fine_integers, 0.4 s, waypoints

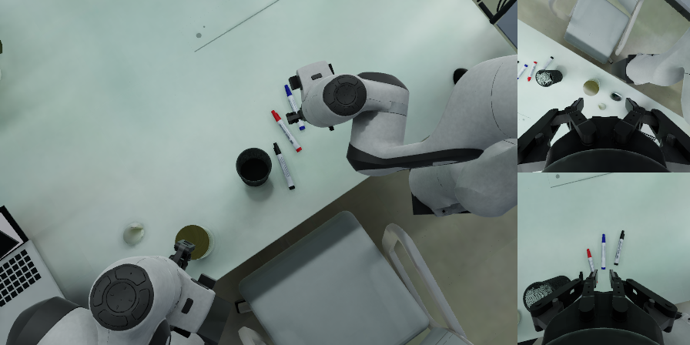R 318 -191 144, 21 -6 -98, -25 -97 1, 26. L 160 250 335, -1 2 -100, -50 87 2, 85. Camera 131 90 1159, 13 -10 -99, -56 -83 1
31815,-19056,14392,30672,-3812,3359,2557,16003,24965,33462,8109,-30269,-326,8495

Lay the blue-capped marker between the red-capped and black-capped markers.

31999,-19204,13706,30734,-3914,3288,2594,15976,24983,33491,8117,-30265,-327,8493
